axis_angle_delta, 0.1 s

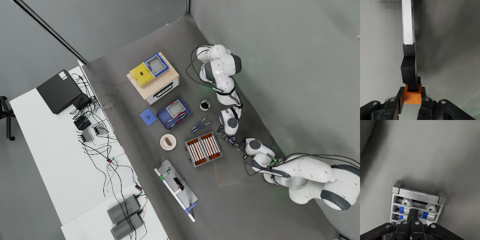R 146 73 34, -9 28 -96, -87 -49 -6, 0. L 90 277 53, -10 30 -95, -97 -26 2, 25. Camera 563 -58 1479, -8 -15 -99, -86 50 0

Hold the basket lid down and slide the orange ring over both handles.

right position: -0.2 0.2 -1.2; rotation: -0.72 0.64 -0.28 1.2
left position: 0.5 -1.0 0.1; rotation: 0.68 -0.70 0.23 1.7; gripper: 0.1
